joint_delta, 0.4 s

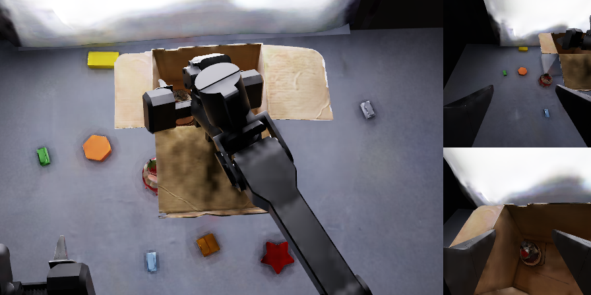R joints 25 142 132 -23 -3 19, 614 50 166, 75 40 -53, 28 -91 -29, 77. L joints 0 69 75 -45 -1 0, 351 248 288, 77 0 -64, 0 -100 -1, 86. Camera 279 13 893, 29 -2 -96, -6 -100 0

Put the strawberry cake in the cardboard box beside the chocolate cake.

R506478504470509495509
